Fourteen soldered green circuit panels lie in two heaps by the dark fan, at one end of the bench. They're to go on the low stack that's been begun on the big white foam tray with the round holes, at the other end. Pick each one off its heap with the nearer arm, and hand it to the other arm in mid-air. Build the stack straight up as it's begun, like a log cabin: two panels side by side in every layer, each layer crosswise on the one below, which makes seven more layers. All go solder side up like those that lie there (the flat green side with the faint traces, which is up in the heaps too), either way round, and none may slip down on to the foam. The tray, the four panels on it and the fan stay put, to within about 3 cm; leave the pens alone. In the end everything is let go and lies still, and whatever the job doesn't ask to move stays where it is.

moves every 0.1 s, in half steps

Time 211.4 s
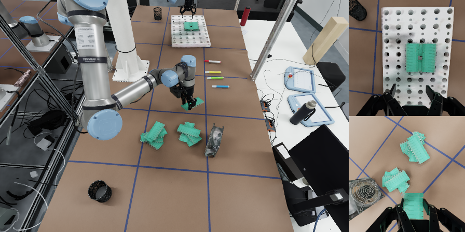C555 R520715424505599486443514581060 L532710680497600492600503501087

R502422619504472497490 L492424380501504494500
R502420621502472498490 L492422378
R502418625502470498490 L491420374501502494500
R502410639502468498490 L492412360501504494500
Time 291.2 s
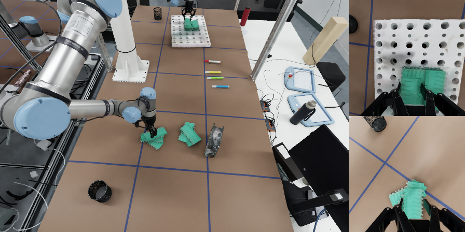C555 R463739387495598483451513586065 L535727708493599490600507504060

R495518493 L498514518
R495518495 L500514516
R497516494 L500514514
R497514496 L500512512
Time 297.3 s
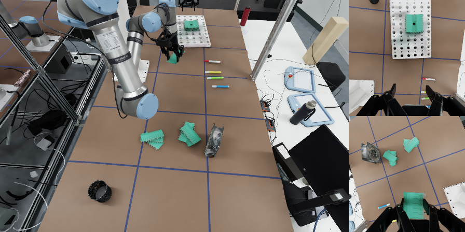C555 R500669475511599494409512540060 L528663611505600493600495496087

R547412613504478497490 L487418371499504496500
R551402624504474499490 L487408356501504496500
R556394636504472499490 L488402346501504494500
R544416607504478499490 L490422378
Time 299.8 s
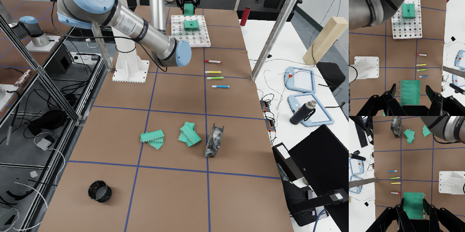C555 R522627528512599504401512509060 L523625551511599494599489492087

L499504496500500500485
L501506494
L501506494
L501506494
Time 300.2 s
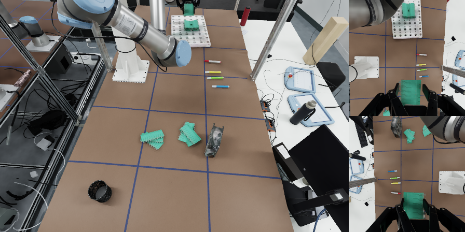C555 R522627528513599504401512509060 L523626551511599494599489492072

L501506494
L501506494
L501506494500498498500
L501506494
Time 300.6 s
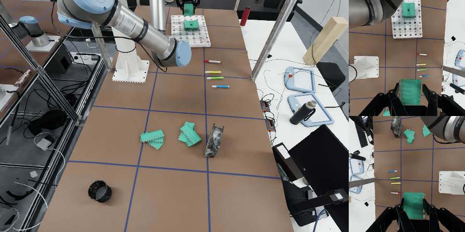C555 R522627528512599504401512509060 L523626550511599494599489492072

L501506494
L501506494498498498500
L501506496
L501506496
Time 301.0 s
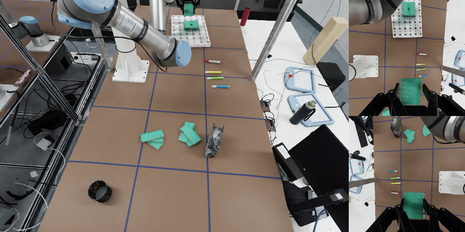C555 R522627528512599504401512509060 L523627549512599493599488493072

L502506498
L502504500
L502504500500498500460
L502504500500500500460
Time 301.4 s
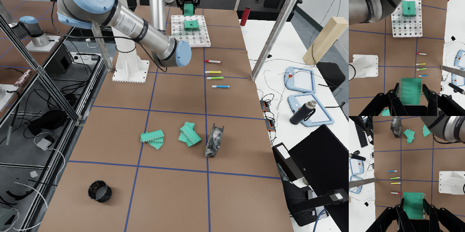C555 R522627528512599504401512509060 L523627549512599493599488493072

L502504500500500500460
hold
R500500500500500500528 L500502500500500500467
R500500502500500500528 L500502500500500500467
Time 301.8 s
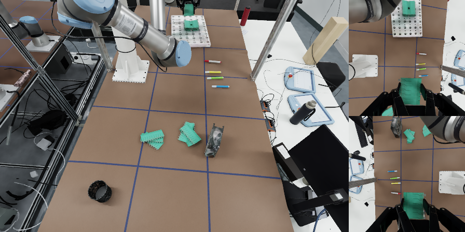C555 R522627528512599504401512509060 L523627549512599493599488493060

R500500502502500500528 L500502500500500500467
R500500502502500500528 L498500500
R498500500500500500526
R500500498500500500509
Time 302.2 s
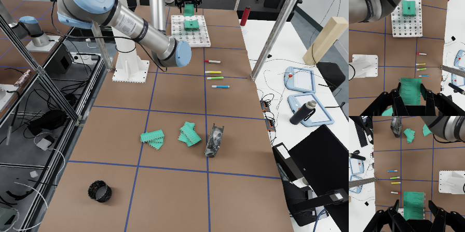C555 R522627528513599504401512509088 L523628549512599493599488494060

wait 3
L504504501500498500490
L517518508500492500490
L537542517498484502490
L559572533498472502490
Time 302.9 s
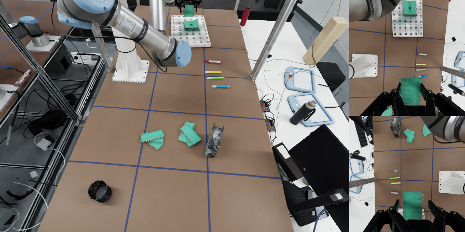C555 R522627528512599504401512509087 L525630550512599493599488496060

L583602552496460503490
L604630573497450504490
L622656601495438505490
L632680630493430505490
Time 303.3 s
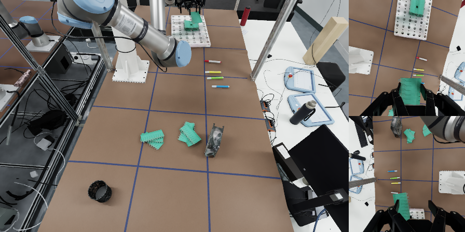C555 R522627528513599504401512509087 L536644557511599494598490516060

L605644611494444503490
L607656637494438503490
L605668668493432505490
L583636640494444503490
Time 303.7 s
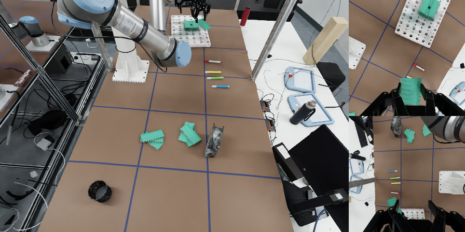C555 R522627528513599504401512509087 L549663573511599494591492541060

L584654679493436505490
L579666714493428505490
L560634680495442505490
L553646717493432505490
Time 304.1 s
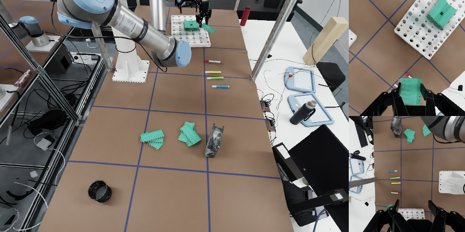C555 R522627528513599504401512509087 L558682594511599494577495564060

L539652749493426505490
L527620704492440503490
L513626738492434503490
L494624761492430503490
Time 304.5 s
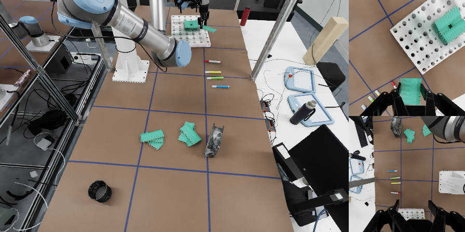C555 R522627528513599504401512509087 L562698620511599494557499582060

L492598713494444503490
L473598738492438503490
L456594748493436505490
L459572697492450503490
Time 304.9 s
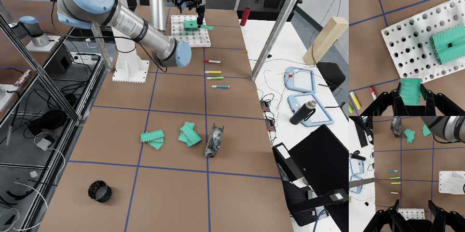C555 R522627528513599504401512509087 L560710648511599494534502594060

L445570709492446503490
L434562706492448503490
L425558708492446503490
L421550696494450503490
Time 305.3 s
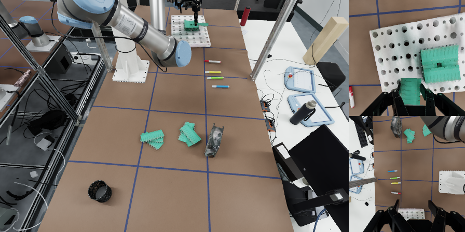C555 R522627528513599504401512509087 L552718673511599494513505599060

L425538667494458503490
L442526625496468503490
L460516582498480502490
L476508548498488502490
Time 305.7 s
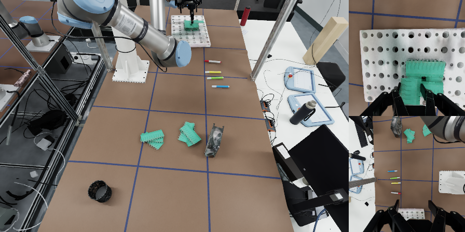C555 R522627528513599504401512509087 L545722689510599494498507600060

L487504526498494500490
L494502515
L497502508
L499500506
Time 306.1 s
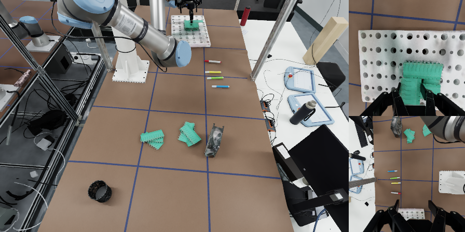C555 R522627528513599504401512509087 L544722691510599493497507600060

L501500504
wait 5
R500506500
R505524493500504500500
R510552485500508502500
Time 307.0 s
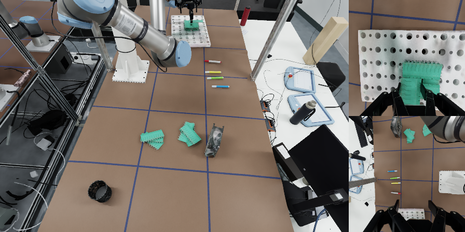C555 R522628528513599504401512509087 L544722692511599493496508600060

R519588473500514502500
R523626459499520504500
R524664440499526504500
R522698420497532506500
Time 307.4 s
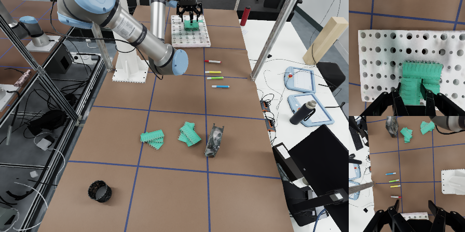C555 R524642523511599503402511517087 L544722692511599493496508600060

R515726399497538506500
R509682416497530506500
R499698397497534506500
R488714377497538506500
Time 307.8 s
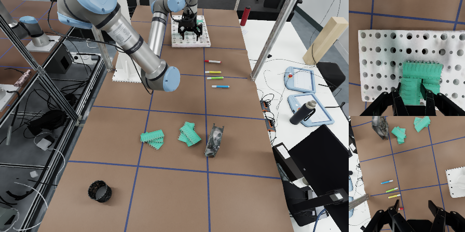C555 R526666512509600500405508530087 L544722691511599493496508600060

R486672397499530504500
R473694368497536504500
R455710343495540505500
R458668368497532504500
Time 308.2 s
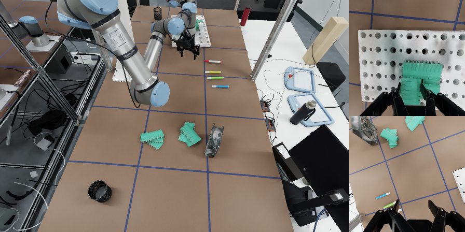C555 R523689497506600497410507544087 L544722691511599493496508600060

R440684338495538505500
R421690311495542505500
R433652343494534503500
R413658314494538503500
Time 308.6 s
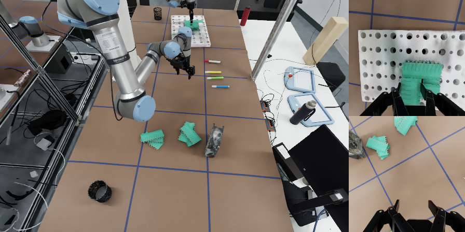C555 R516711477504600494418506557087 L544722691511599493496508600060

R394656290492542503500
R411620328494534503500
R391618303494538503500
R374608283492540503500
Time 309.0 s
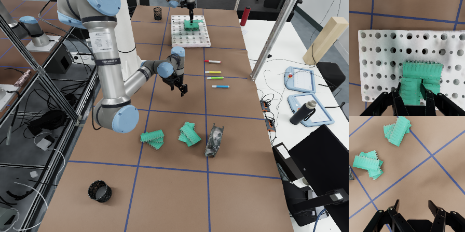C555 R504727455501600491428507569087 L544722691511599493496508600060

R398582324494532503500
R381574304492536501500
R372560293492538501500
R358548277492540501500
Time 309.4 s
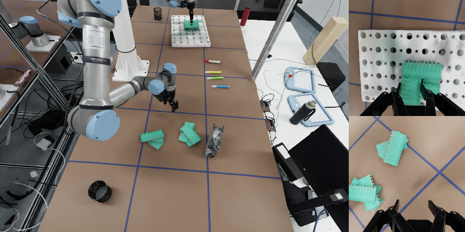C555 R490737431499599488440509579087 L544722691511599493496508600060

R384532322494532501500
R382518322492532501500
R385504330492532499500
R383494330492532499500
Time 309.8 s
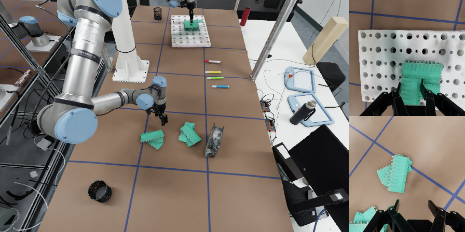C555 R476741409497599485451511587087 L544722691511599493496508600060

R387484335492530499500
R400478356494526499500
R418478382494522499500
R440480415496516499500
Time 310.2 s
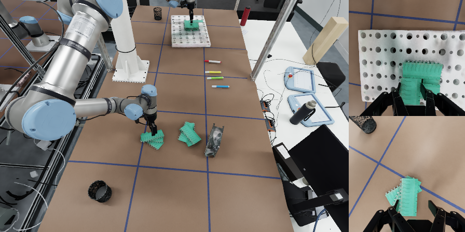C555 R463739391495598483462514591087 L544722691511599493496508600060

R460486445498510500500
R478490469498506500500
R488494483
R493498493
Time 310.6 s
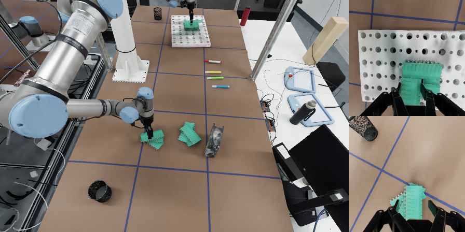C555 R460738386495598482465515592087 L544722691511599493496508600060

R496498497
hold
hold
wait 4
R498506500500500500478 L490504501
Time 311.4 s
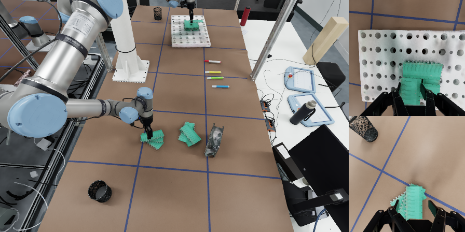C555 R459737386494598482465515592087 L544722691511599493496508600060

R494512501500500498478 L480508501
R490518499500500498478 L474512499
R488520498 L469512498
R485520496500500500489 L469512498
